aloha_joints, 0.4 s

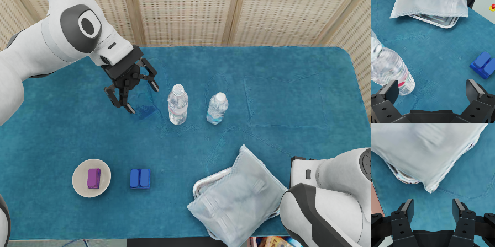R joints -9 -16 2 -165 -1 150 -136, 352 -294 123, 2 -2 -100, 99 -10 2, 50. L joints 31 25 -31 -103 -17 100 88, 543 170 207, -37 -49 -79, -80 60 0, 85. Camera 227 30 877, 36 2 -93, 9 -100 1
[0.537, 0.439, -0.550, -1.793, -0.293, 1.753, 1.537, 1.00, -0.160, -0.285, 0.040, -2.881, -0.009, 2.618, -2.368, 0.59]

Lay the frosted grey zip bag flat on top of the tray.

[0.537, 0.439, -0.550, -1.793, -0.293, 1.753, 1.537, 1.00, -0.154, -0.277, 0.035, -2.866, 0.009, 2.585, -2.373, 0.59]
